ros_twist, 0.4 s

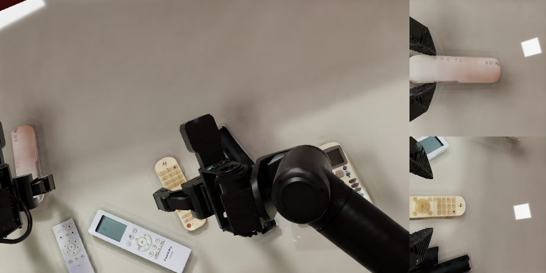R 373 -32 86, 40 22 -89, 8 -98 -21, 74. L 486 230 39, 31 -7 -95, -17 -99 1, 43. Camera 154 16 1181, 25 -10 -96, -38 -92 0

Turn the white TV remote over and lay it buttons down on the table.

right_twist: {linear: {x: 0.005, y: 0.006, z: -0.017}, angular: {x: -0.21, y: -0.02, z: 0.02}}
right_gripper: {position: 0.074}
left_twist: {linear: {x: 0.000, y: 0.002, z: -0.042}, angular: {x: 0.02, y: -0.01, z: 0.00}}
left_gripper: {position: 0.000}
